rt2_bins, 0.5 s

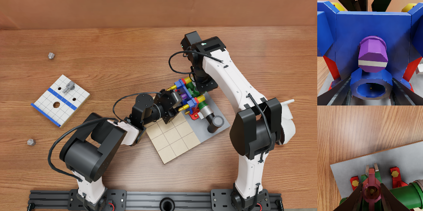R 393 -140 130, 7 -25 -97, -97 -25 -1, 21. L 342 -51 98, 46 -85 -27, -88 -48 0, 44. Camera 25 33 888, 36 0 -93, 0 -100 0

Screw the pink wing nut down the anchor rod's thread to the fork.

0 128 128 128 127 127 128 156 128 128 128 128 128 128 255
